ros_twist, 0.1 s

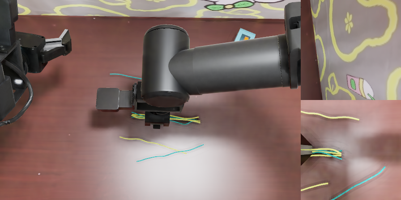R 325 -14 21, 0 1 -100, 100 -1 0, 2. L 462 223 218, 81 -12 -58, -15 -99 0, 107. Camera 135 3 842, 27 0 -96, 2 -100 1

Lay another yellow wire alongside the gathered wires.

right_twist: {linear: {x: 0.005, y: 0.007, z: 0.009}, angular: {x: 0.03, y: -0.01, z: 0.04}}
right_gripper: {position: 0.000}
left_twist: {linear: {x: 0.000, y: 0.000, z: 0.000}, angular: {x: 0.00, y: 0.00, z: 0.00}}
left_gripper: {position: 0.107}
